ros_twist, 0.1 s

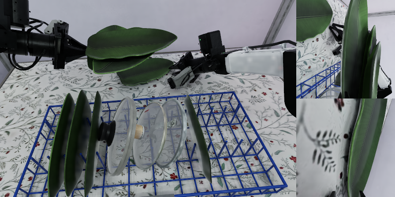R 619 -128 22, 52 67 -53, 33 41 85, 27. L 500 142 207, 31 -87 -39, 2 -40 92, 2. Camera 37 -11 486, 69 -1 -73, -6 -100 -3

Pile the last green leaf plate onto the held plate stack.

right_twist: {linear: {x: 0.002, y: 0.003, z: -0.006}, angular: {x: 0.00, y: 0.00, z: 0.00}}
right_gripper: {position: 0.027}
left_twist: {linear: {x: 0.000, y: 0.000, z: 0.000}, angular: {x: 0.00, y: 0.00, z: 0.00}}
left_gripper: {position: 0.000}
